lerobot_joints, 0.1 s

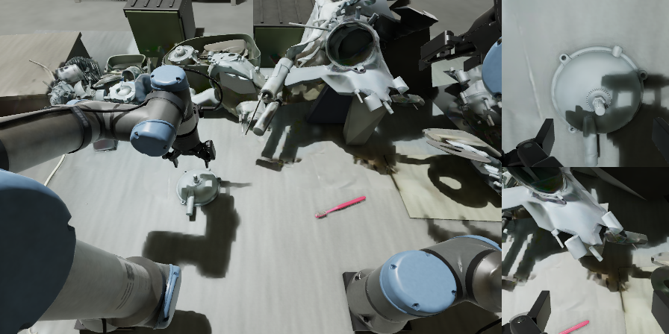R joints -73 -53 -111 -76 81 15, 374 -408 454, 52 -1 -85, -2 -100 0, 88. L joints -97 -82 -131 -57 90 -7, 351 166 121, 0 0 -100, 0 -100 0, 87. Camera -126 -5 773, 59 -1 -81, 1 -100 1
{"right_j1.pos": -73.4, "right_j2.pos": -53.1, "right_j3.pos": -111.0, "right_j4.pos": -75.7, "right_j5.pos": 81.2, "right_j6.pos": 14.5, "right_grip.pos": 100, "left_j1.pos": -96.9, "left_j2.pos": -82.5, "left_j3.pos": -131.0, "left_j4.pos": -56.6, "left_j5.pos": 90.4, "left_j6.pos": -7.4, "left_grip.pos": 99}

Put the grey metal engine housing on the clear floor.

{"right_j1.pos": -73.4, "right_j2.pos": -53.1, "right_j3.pos": -111.0, "right_j4.pos": -75.7, "right_j5.pos": 81.2, "right_j6.pos": 14.5, "right_grip.pos": 100, "left_j1.pos": -97.1, "left_j2.pos": -87.7, "left_j3.pos": -135.0, "left_j4.pos": -47.4, "left_j5.pos": 90.4, "left_j6.pos": -7.6, "left_grip.pos": 99}
